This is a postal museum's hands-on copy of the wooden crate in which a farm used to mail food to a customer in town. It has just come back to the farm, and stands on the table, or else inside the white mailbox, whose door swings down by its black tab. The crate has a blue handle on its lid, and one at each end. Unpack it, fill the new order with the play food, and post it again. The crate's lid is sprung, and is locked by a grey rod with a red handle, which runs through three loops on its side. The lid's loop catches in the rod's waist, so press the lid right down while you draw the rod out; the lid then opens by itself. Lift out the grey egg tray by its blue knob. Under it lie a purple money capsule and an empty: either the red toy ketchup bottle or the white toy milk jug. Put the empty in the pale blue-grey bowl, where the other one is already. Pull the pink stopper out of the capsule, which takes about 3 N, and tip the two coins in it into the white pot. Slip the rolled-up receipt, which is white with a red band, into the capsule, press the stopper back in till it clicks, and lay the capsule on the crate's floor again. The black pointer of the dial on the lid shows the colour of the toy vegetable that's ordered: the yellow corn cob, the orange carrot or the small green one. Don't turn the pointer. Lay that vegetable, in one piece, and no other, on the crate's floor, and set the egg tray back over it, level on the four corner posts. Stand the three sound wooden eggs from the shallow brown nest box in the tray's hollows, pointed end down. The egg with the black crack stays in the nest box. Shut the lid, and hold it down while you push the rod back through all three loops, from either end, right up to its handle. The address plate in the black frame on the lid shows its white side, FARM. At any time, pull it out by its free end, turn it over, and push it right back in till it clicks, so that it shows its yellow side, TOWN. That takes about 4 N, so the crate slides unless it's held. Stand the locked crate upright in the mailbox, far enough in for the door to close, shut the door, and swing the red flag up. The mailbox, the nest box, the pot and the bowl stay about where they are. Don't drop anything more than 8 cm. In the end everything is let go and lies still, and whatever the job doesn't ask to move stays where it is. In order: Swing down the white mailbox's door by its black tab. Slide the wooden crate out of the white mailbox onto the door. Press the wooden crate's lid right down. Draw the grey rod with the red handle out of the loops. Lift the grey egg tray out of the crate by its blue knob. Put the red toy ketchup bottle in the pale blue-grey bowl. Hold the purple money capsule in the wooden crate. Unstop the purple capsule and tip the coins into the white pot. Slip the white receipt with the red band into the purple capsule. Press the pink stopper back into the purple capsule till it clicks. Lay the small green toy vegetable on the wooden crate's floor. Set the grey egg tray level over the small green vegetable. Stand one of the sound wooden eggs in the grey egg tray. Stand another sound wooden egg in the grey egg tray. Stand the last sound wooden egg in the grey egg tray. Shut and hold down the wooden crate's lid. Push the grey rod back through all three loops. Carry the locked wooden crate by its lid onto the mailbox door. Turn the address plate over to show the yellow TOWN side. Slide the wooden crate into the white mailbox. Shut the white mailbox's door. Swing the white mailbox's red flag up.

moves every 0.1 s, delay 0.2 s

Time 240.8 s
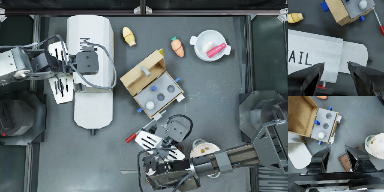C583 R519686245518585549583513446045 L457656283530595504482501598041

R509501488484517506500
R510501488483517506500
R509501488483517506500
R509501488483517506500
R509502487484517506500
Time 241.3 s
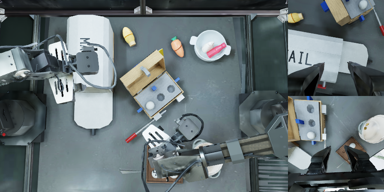C583 R522687238517596523567505426045 L457656283530595504482501598041

R510502487484517506500
R509502487483517506500
R509502487483517506500
R508501487483517506500
R508502487484517506500
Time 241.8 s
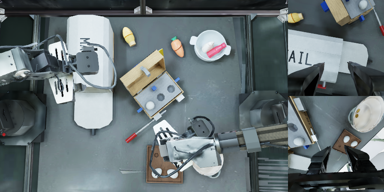C583 R525688232510599496549492413045 L457656283530595504482501598041

R508502487484518506500
R509503487483518506500
R509504487483518506500
R507505487483517505500
R507507488484516505500
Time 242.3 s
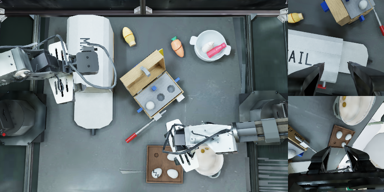C583 R529688225494595470527472408045 L457656283530595504482501598041

R505511493489512503500
R503513498494507501500
R501513501497504500500
R501513501498503499500
R501513502499503499500
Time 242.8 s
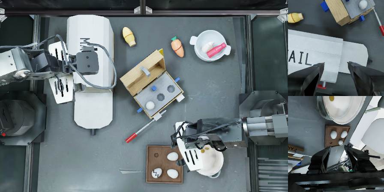C583 R530691221484590458518461410045 L457656283530595504482501598041

R502511502499503498500
R502511502499502498500
R503512501
R503511501
R503508501499502498500
